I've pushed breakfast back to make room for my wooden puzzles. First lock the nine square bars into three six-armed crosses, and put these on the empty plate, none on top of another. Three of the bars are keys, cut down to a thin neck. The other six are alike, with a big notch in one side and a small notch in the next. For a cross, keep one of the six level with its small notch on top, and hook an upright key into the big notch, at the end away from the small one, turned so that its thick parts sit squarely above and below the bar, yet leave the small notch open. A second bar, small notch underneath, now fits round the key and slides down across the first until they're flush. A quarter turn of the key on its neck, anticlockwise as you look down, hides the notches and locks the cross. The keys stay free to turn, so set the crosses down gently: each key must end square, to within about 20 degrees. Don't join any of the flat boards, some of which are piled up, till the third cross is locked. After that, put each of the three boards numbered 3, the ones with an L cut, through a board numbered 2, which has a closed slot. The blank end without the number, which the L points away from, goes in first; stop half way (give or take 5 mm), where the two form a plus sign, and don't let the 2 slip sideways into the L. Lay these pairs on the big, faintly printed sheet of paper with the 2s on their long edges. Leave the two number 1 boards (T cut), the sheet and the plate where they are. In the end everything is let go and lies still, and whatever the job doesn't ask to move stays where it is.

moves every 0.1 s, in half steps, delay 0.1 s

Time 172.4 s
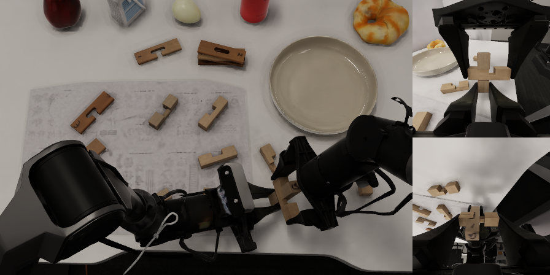C568 R537696301461592490525500403069 L536703302590537523525500403019

R507504485499498492490 L501498502
R510504488498498494490
R507504491
R507504495499496496490
R506504494499496496490
R506504492499496496490
R506504494499496496490
R506504494499496496490
R506504494499496496490
R506504494
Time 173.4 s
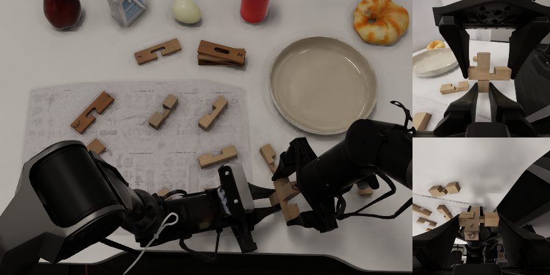C568 R538696300463592491525501403069 L536703302590537523525499403019

R506502494
R504502494
R505502496
R503502497
R499496496
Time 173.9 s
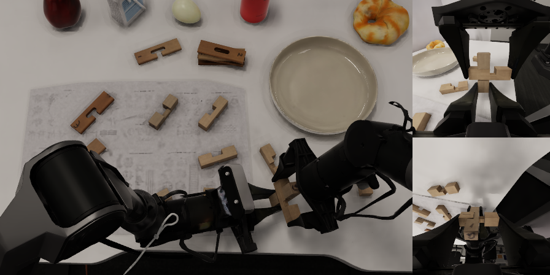C568 R538696300464593491526501403069 L537703302590537523525499403019

R492492496
R493492498497498499516
R492492501500498500516
R494490502501500502512
R493484509 L497506499
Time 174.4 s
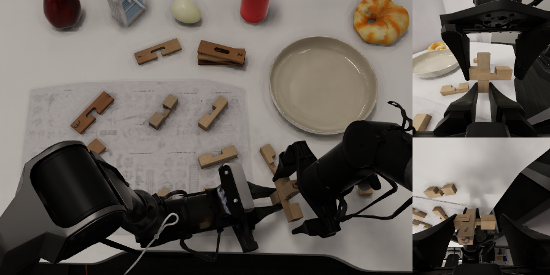C568 R539696299467594489527498404085 L537702302591535524526499403019

R500456513 L499506498
R510430516 L499506498
R514420516 L497508499
R507434514508488506500 L497508499
R500450513513474506500 L499504498
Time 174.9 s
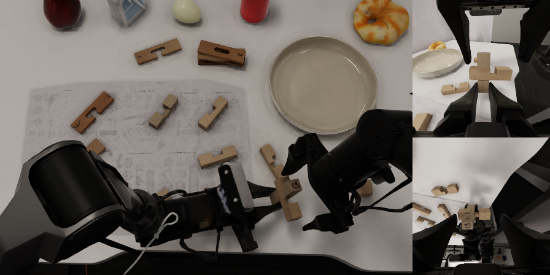C568 R542688299467594487529497404085 L536703303590536525527499404019

R492462513519462506500 L501502496
R488466515522454507500 L502500495
R482468515522452509500 L502500495
R479470514523452511500 L503500497
R475474513522452509500
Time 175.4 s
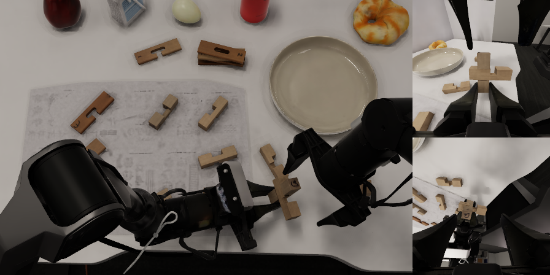C568 R543684300470594486555505417085 L536703303590537525527499404019

R473476514522452509500
R469478513522452509505
R469482513522452509505
R469484513520456510500 L480496520498494501490
R469488513518462508500 L457492541498486501490
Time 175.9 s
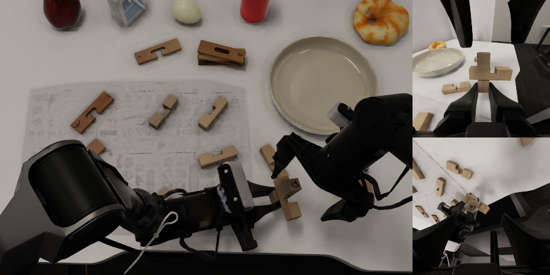C568 R541683300473595487579514440090 L536702303590536524526499404019

R469488513518466508500 L442488557498480501490
R466490512518466508500 L432492565497476503490
R465490515518466508500 L432492567498476501490
R464490517518468508500 L437496563498476501490
R464492517518468508500 L437498563496476501490
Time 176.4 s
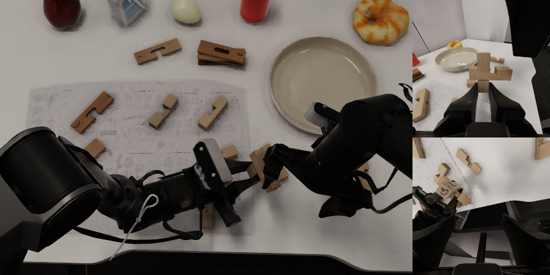C568 R538683299475596486590517459090 L526700315586537536539499408019

R462492518519468510500 L438496565498476501490
R462492518519470510500 L439498562498476501490
R460492519519468510500 L435502561498476501490
R458494519519468510500 L432504565498476501490
R458494519519468510500 L434504560497476499490
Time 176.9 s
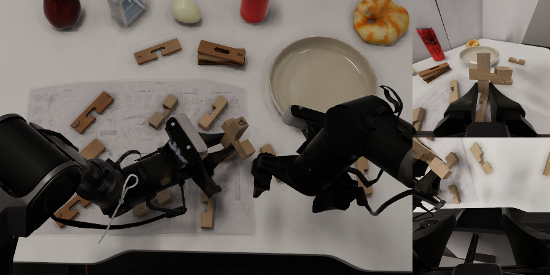C568 R535685299477596486597520484090 L514699330578537551554500416019

R457494517519468512500 L435504561497476499490
R457494517519468512500 L436504563497476499490
R457494517519468510500 L439504560499478498490
R455496518519468510500 L443510565499478498490
R454498519519468510500 L444518569499478498490
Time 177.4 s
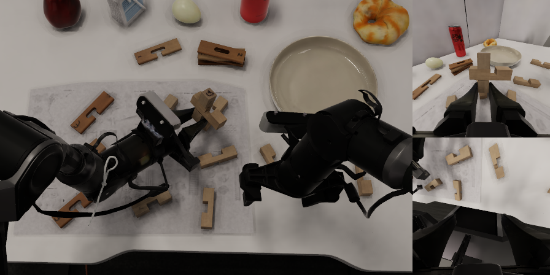C568 R531687299479597488597522507090 L502700343569536562567500426019

R455496518519470512500 L449522565499480498490
R453498517521464512500 L464518543497486499490
R448500516521458512500 L480510520497492499490
R445504518523454511500 L491508505
R445504518524454513500 L492508503
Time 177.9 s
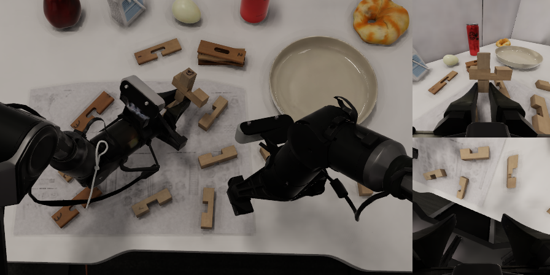C568 R527690299480598490593522531090 L496702351564536568573499431019

R444504516524452513500 L492508503
R444504516522452513500 L492508503
R444504516522452513500 L494506502
R444506516522454513500 L496504501
R446506515524454513500
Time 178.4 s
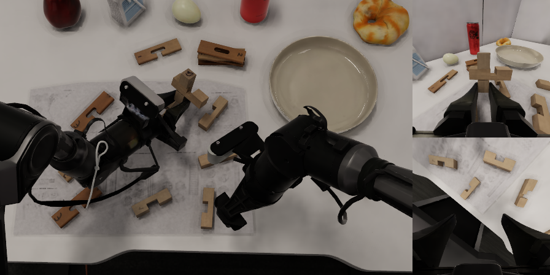C568 R520695299481598493574519564090 L496703351564537568573499432019

R447506517524452513500
R448506516524452513500
R448506516522452513500
R450506516522452513500
R450504516522454513500
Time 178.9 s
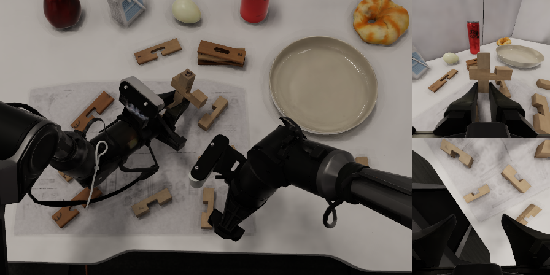C568 R516700299481598496548513587090 L495703351564537568573499432019

R457498515517468513500
R460496514515472514500
R460496514515472514500
R462496513517470513500
R464498511517468513500
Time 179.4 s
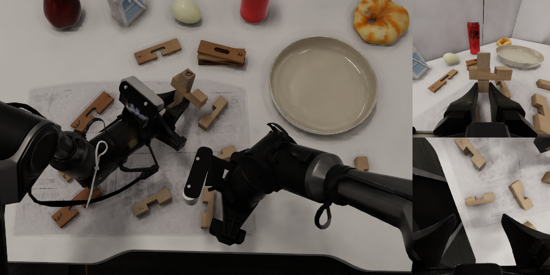C568 R513702300480598498528508596090 L495703351564537568573499432019

R465500510517468511500
R467502510515470512500
R473500508510480511500
R475494507508490510500
R477490506505498509500
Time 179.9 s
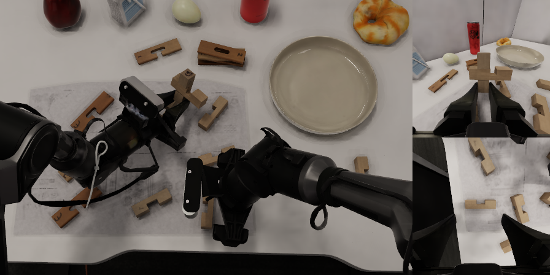C568 R511705301478598500508502600090 L495703351564537568573499432019

R477488506503502509500
R475488507503502509500
R475488507503502509500
R479490507503502509500
R483490506503500508500
R489492506
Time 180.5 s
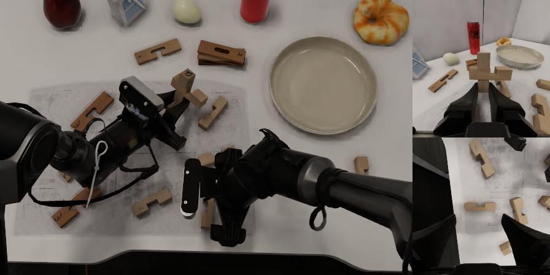C568 R509704301476597501508501600090 L495703351564537568573499432019

R493494505
R497498503
hold
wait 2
R494514500
R488526502500502500500
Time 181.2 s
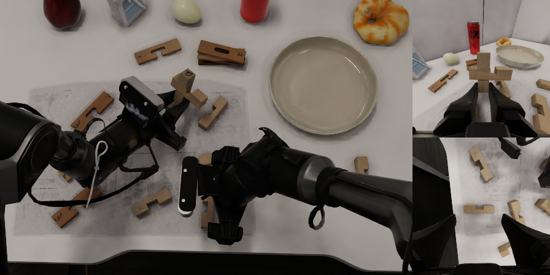C568 R508703301474597502508500600090 L495703351564537568573499432019

R486526503
R488526502
R490522501
R492520501
R494520500
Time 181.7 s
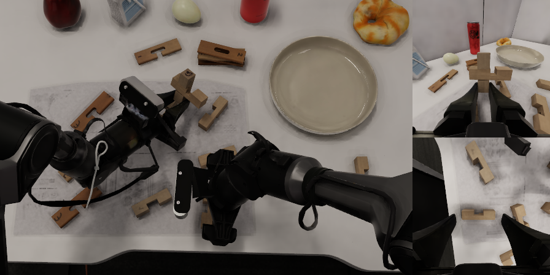C568 R506709302475597502508500600090 L495703351564537568573499432019

R496514499
R496514499500500500493
R496516499500500500493
R494516500
R496510499
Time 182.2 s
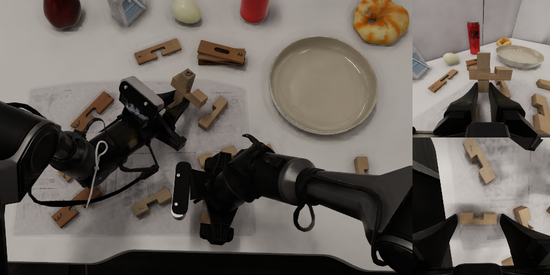C568 R505712302475597502509500600084 L495703351564537568573499432019

R497504499
hold
hold
R500500500500500500474
R500500500500500500474
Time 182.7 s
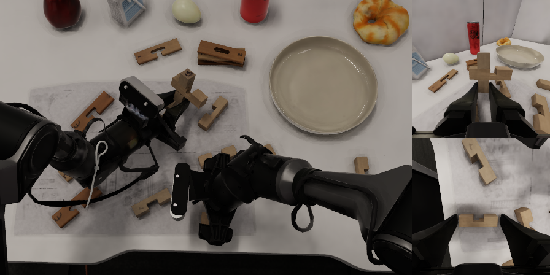C568 R505713302475597502509500600071 L495703351564537568573499432019

R500500500500500500487
R500502500500500500489
R500502500500500500489
R500500500500500500489
hold
R500496500
R500488500
R500478500
R504456499498506501490
R510436499496514499490
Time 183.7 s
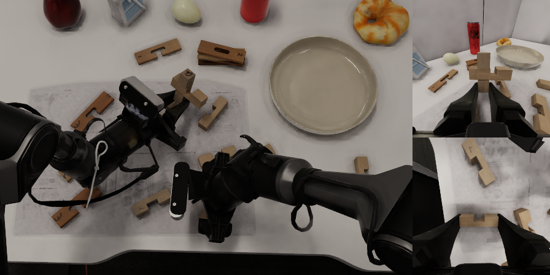C568 R504711302473596502509500600069 L495703351564537568573499432019

R523430498492526501490
R536434500487538500490
R554440498485544501490
R571444498483546500490
R583450494483546500490
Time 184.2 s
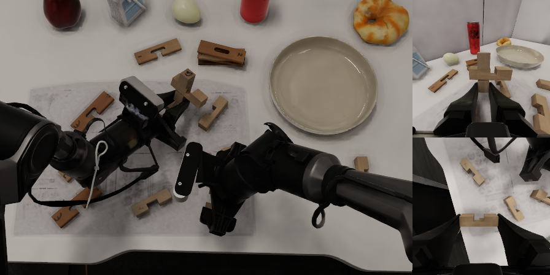C568 R510697303471596503532506595069 L495703351564537568573499432019

R587454492481544500490
R567468491485534499490
R561472491485528499490 L522500479
R562474490487528498490 L545500460501502502490
R569472492485532501490 L561500444499504503490
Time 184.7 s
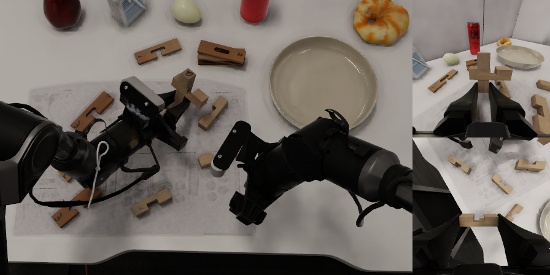C568 R523689303471596503553514584069 L498702349564536568574498432019

R552482492489524500490 L543500455
R550482491487522500490 L543498455
R556480491487526500490 L548496451
R563478492485530501490 L558494443501502502490
R565480492485532501490 L561492440
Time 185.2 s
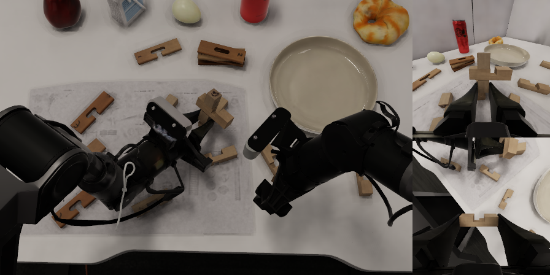C568 R533684304469595503567519572069 L509703339565538566572498431019

R561482491485532501490 L561494438
R559484492485532501490 L559494441
R550488493484532502490 L561494440501502504490
R547492494484532502490 L564496441
R540494494484532502490 L565498443
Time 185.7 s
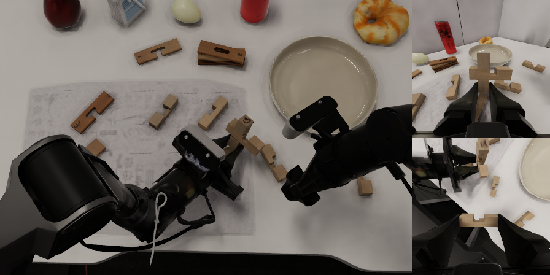C568 R543681305468595503579525556069 L521702327565538566571499430019

R532498495484532502490 L564500441499502503490
R521502494485532501490 L562502442
R516504497485530501490 L557504446496502506490
R513504493487522500490 L541504460498502505490
R500514500490520501490 L522506477
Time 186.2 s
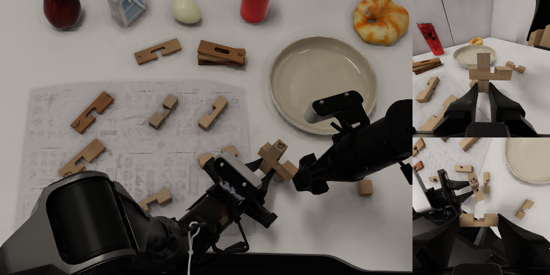C568 R547680307468595503589529535069 L534702316565539565571499429019

R489522504490518501490 L509506488
R483528506489518500490 L506504494
R482524509492512501490 L506502494
R484518508496506499490 L506502494
R486514509 L506502492
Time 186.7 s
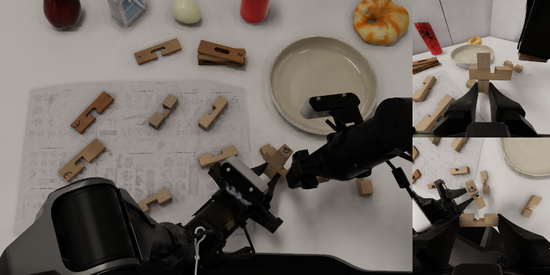C568 R545684308468595500592531525069 L535702315565539565571500430019

R486510509 L504502494
R488510508 L503500497
R488510508
R490508508
R493506505
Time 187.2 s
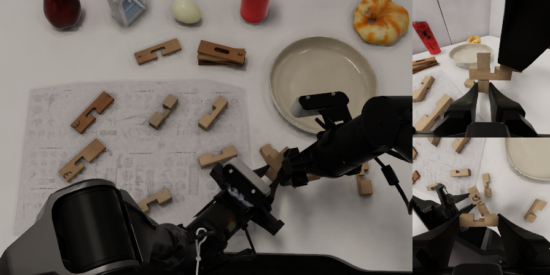C568 R542687310468595500592531526069 L535703314565540564570500429019

R497502503
hold
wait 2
R501500504495504504490
R501498510490506508490
R492498513491504505490
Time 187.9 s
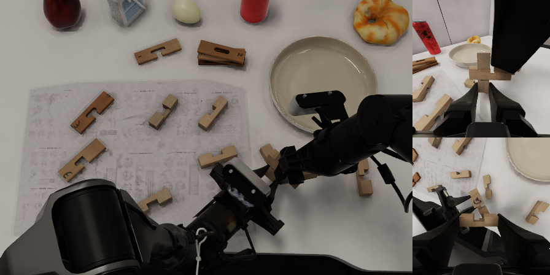C568 R541687311466594500592533523069 L535703314565540564570500429019

R486498515494500502490
R484500510
R486502507
R492502503
R500504500
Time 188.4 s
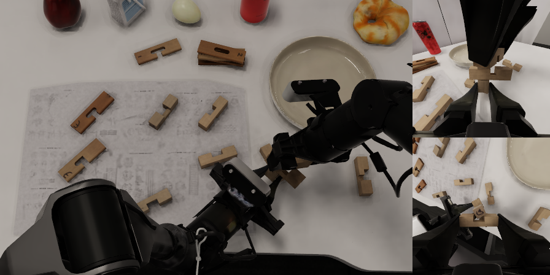C568 R538687315465594499591535522069 L535703314565540565571500429019

R508504506
R512506510
R512504510501490502490
R512502510504484505490
R512502509509472507490
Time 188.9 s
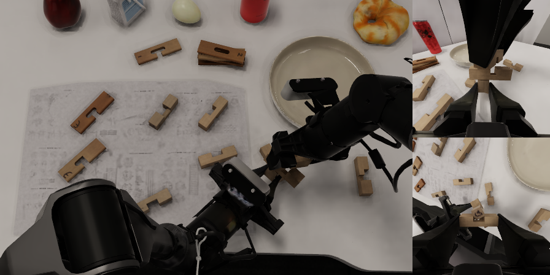C568 R539688316464593496590536525069 L535703315564540565571500430019

R512502509512462509490
R512502509517458511490
R512502509517456511490
R510502509517456511490
R508502510517456511490
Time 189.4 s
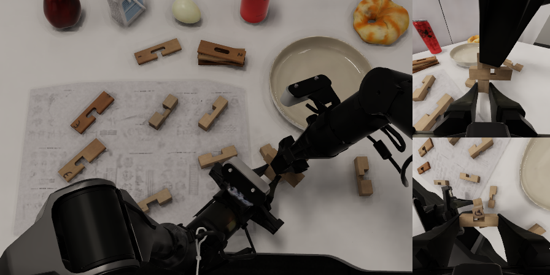C568 R539688316458590493575540552069 L535703315564540565571500430019

R501500510512468509490
R497498510506480506490
R494496506503494501490
R491494505500500500490
R493496505
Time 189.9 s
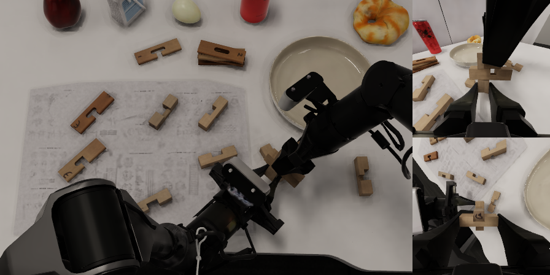C568 R539688317455589490566540564069 L535703315565540565571500430019

R498498505499502503490
R496502501
R496504499
R494510496
R494514496
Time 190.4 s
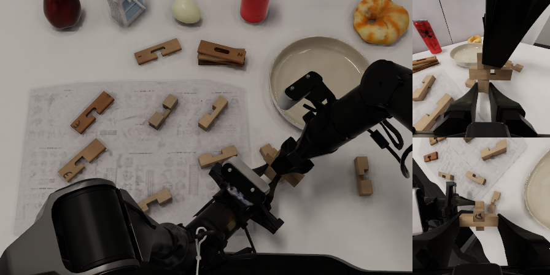C568 R538689317455589490566541563069 L535703315564540565571499430019

R495518493
R495518493
R495514493
R498512494
R504508492
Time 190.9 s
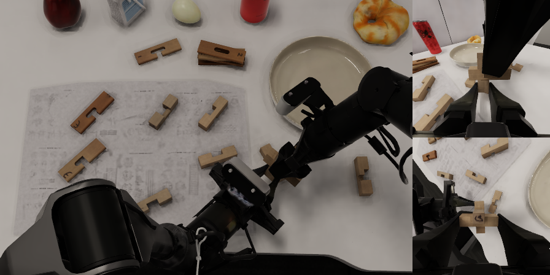C568 R538691316454588490566541563069 L535703315565540565571500429019

R509506488
R509506488
R507504489
R503504490 L498502505
R499508492 L496502506
